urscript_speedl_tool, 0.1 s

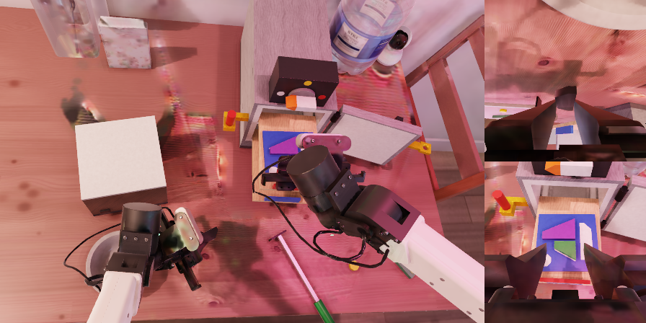R 201 629 280, -3 71 70, 100 -1 5, 43. L 32 790 165, 62 71 34, -48 0 88, 20. Camera 847, 14 91 39, 99 -15 0

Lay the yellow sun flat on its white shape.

speedl(in_tool([-0.123, 0.083, -0.014, -0.24, -0.02, 0.22]), a=5) # right
rq_move(132) # right
speedl(in_tool([-0.162, 0.008, -0.022, -0.30, -0.02, -0.22]), a=5) # left
rq_move(230) # left
